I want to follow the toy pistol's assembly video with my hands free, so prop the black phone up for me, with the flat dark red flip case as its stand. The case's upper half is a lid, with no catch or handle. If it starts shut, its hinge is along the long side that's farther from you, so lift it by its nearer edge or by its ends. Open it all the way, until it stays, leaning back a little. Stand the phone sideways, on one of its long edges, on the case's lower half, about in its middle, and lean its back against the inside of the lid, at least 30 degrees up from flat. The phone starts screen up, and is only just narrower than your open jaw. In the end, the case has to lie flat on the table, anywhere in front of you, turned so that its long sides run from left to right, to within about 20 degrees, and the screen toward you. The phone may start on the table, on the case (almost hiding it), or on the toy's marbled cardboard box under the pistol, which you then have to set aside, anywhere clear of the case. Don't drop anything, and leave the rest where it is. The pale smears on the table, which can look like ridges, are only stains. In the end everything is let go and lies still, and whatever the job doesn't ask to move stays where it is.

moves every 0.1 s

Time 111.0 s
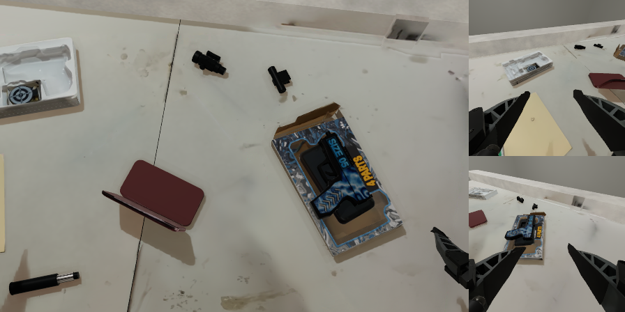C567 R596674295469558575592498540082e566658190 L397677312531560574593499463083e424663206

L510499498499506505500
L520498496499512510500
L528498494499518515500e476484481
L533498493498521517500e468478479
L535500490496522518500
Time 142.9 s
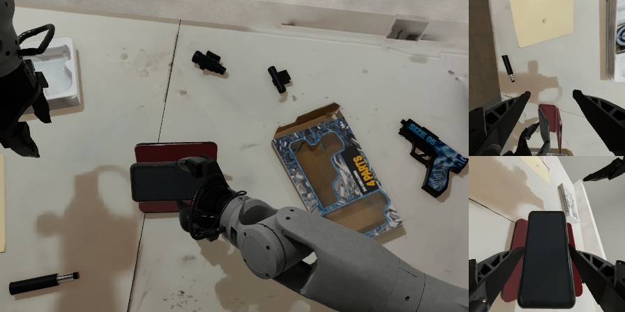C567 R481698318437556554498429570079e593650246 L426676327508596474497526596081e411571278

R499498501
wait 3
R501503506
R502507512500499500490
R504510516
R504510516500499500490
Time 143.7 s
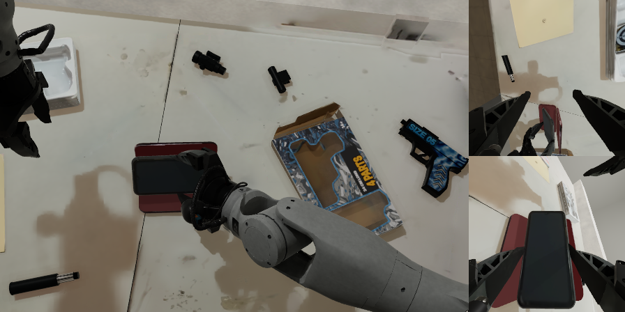C567 R481700323436555553497429570079e592650248 L426676327508596474497526596081e411571278

R502507509
R502503503
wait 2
R500501501
R500502502
R500504501
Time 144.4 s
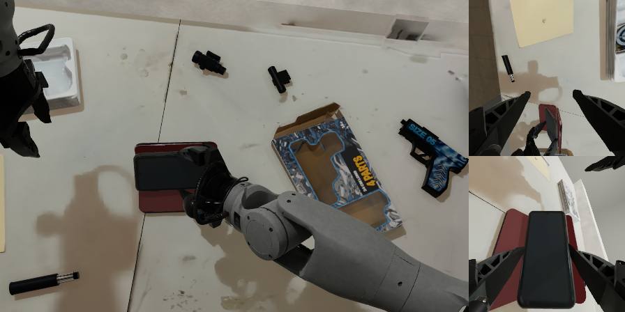C567 R482702325435555553497429570079e591650249 L426676327508596474497526596081e411571278

R501504500
R501505499
R501506499
R500507499
R500506499
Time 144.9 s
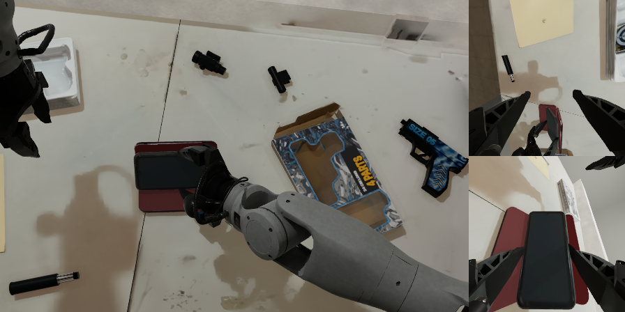C567 R482703326435554553497428569079e591651249 L426676327508596474497526596081e411571278

R500500500
R500500500500500500490
hold
hold
hold
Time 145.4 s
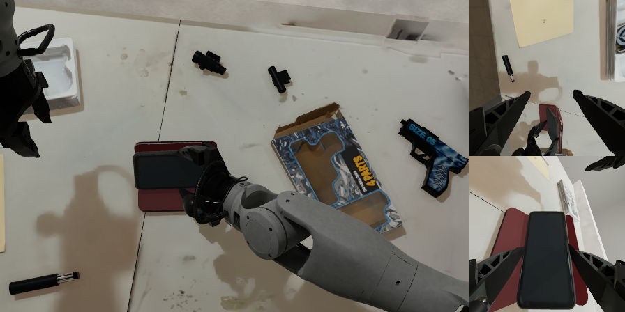C567 R481702326435554553497428569079e591651249 L426676327508596474497526596081e411571278

hold
R501502499500500500514
R501501500
R501501500
hold
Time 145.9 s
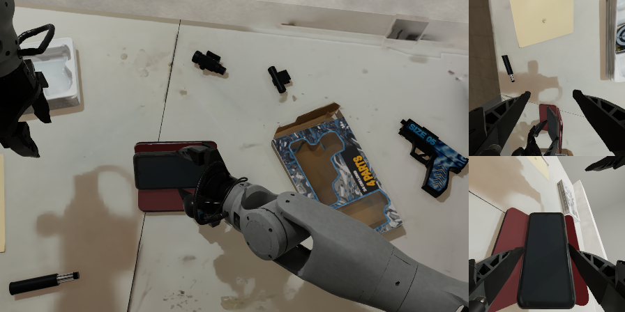C567 R481702326435554553497428569081e591651249 L426676327508596474497526596081e411571278

hold
hold
R501498497
R501496494
R504490485
R507485478
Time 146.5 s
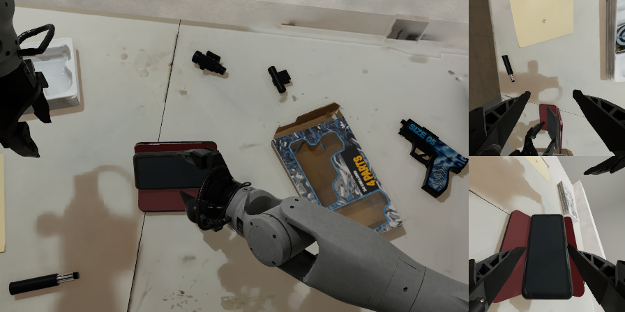C567 R483700322435554554497428569081e594648247 L426676327508596474497526596081e411571278

R518476481
R527470486
R539463493
R544458494
R539464497e527459482
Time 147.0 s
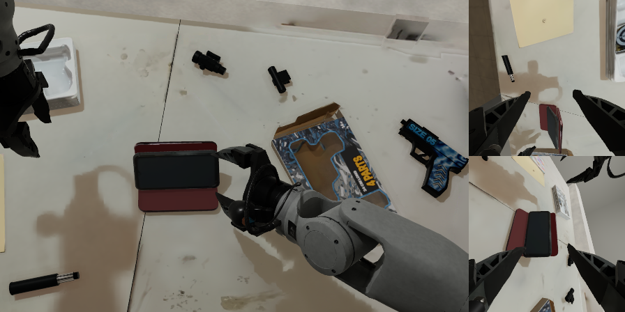C567 R502683318435554553497428569081e609632240 L426676327508596474497526596081e411571278

R529472497e519466485
R514486497
R503495499
R498499498
R498500498
R498500498
R498500499
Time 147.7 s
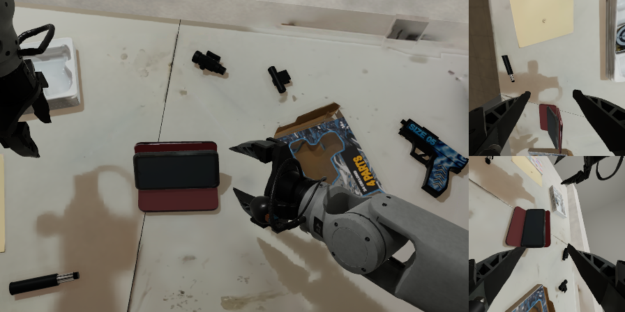C567 R507678317435554554497428569081e613624236 L426676327508596474497526596081e411571278

hold
hold
hold
hold
hold
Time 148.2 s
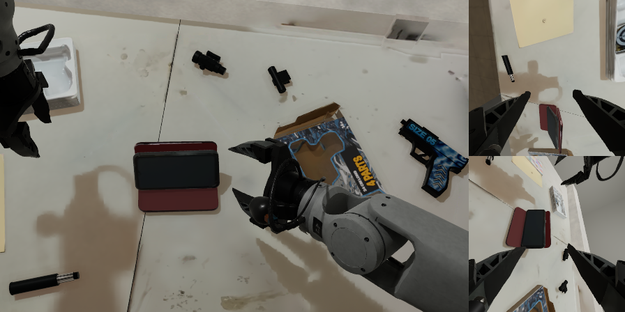C567 R507678317435554553497428569081e613625236 L426676327508596474497526596081e411571278

hold
hold
hold
hold
hold
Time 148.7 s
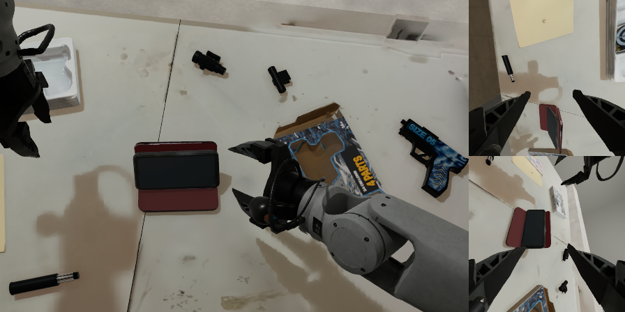C567 R507678317435554553497428569081e613625236 L426676327508596474497526596081e411571278

hold
hold
hold
hold
hold
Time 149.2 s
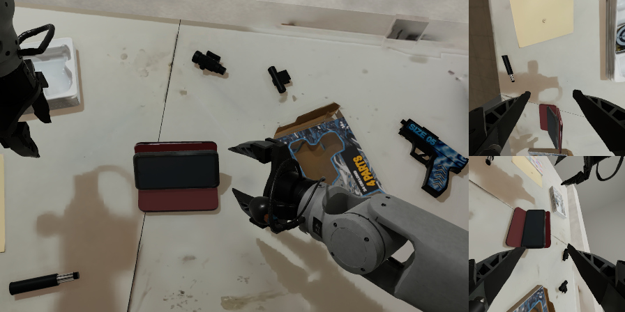C567 R507678317435554553497428569081e613625236 L426676327508596474497526596081e411571278

done
